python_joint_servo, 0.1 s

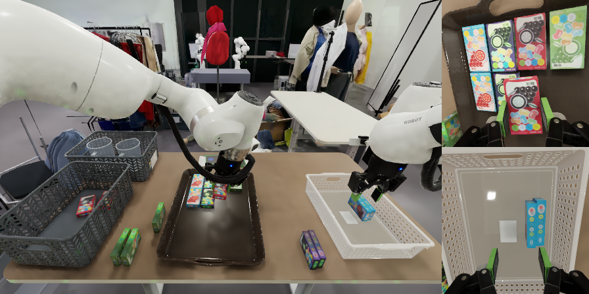R joints 1 -20 -5 -151 -2 138 -2, 426 -440 97, 8 0 -100, 2 -100 0, 58. L joints -24 24 -22 -101 30 119 -59, 500 4 68, 18 20 -96, 0 -98 -20, 44. Camera -17 0 532, 86 0 -51, 1 -100 0
right.servo_j([0.018, -0.341, -0.090, -2.635, -0.026, 2.403, -0.042])
right.gripper.move(0.058)
left.servo_j([-0.419, 0.418, -0.390, -1.766, 0.520, 2.082, -1.025])
left.gripper.move(0.044)

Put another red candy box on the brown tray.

right.servo_j([0.017, -0.342, -0.090, -2.635, -0.026, 2.403, -0.043])
left.servo_j([-0.429, 0.436, -0.392, -1.742, 0.521, 2.071, -1.011])
